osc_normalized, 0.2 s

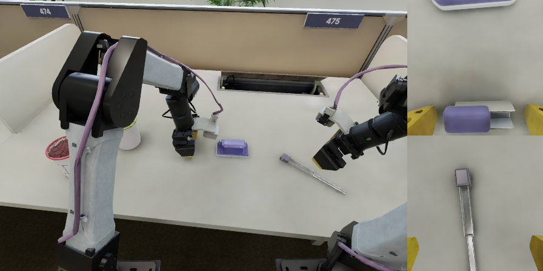R 272 -296 95, 35 34 -87, 67 -75 -3, 94. L 373 67 14, -3 -20 -98, -99 11 1, 75. Camera -89 33 505, 72 -1 -70, -1 -100 0

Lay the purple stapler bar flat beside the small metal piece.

[0.000, 0.000, 0.000, 0.000, 0.000, 0.000, -0.98, 0.001, 0.001, 0.022, -0.003, -0.004, 0.003, -0.59]
